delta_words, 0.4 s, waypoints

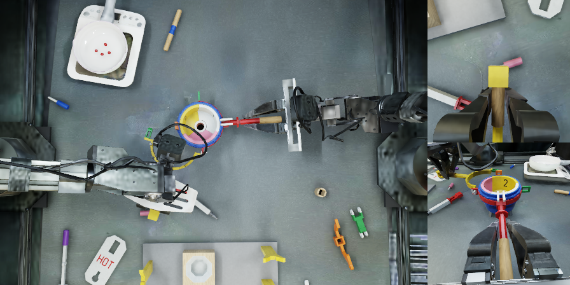R 78 787 98, -97 25 -7, -7 0 100, 11. L -119 787 -80, -10 97 -24, -96 -3 27, 12. Camera 849, 0 100 7, 100 0 0

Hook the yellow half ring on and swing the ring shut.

R right 0 tipaway 0 close 11 L left 32 up 1 away 47 tipnear 1 cw 24 close 12
